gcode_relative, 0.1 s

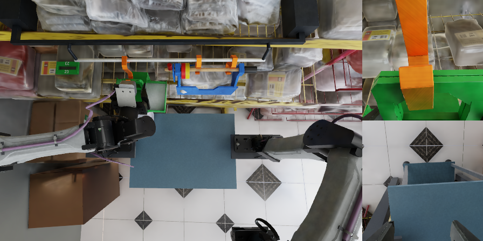R -252 -166 235, -19 11 -98, 2 99 11, 43. L 188 164 194, 95 -3 -33, -4 -100 -2, 64. Camera 0 -4 775, 13 2 -99, 1 -100 -2

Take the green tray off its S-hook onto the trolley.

T1 G91 G1 X0.0 Y0.0 Z0.0 A0.0 B0.0 C0.0 S44.3
T2 G91 G1 X-0.3 Y-0.5 Z0.3 A0.1 B0.1 C-0.2 S22.7
